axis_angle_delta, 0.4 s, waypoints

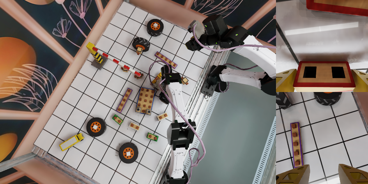R 240 -376 181, 54 -16 -83, -29 -96 -1, 37. L 200 -96 24, -25 3 -97, -13 -99 1, 63. Camera 302 123 924, 8 -16 -98, -89 -46 0

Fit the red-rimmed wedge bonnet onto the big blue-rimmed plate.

right position: 2.4 0.7 0.2; rotation: -0.63 -0.25 0.73 12.6; gripper: 5.4
left position: -0.1 0.0 3.4; rotation: -0.94 0.03 0.35 2.0; gripper: 5.0
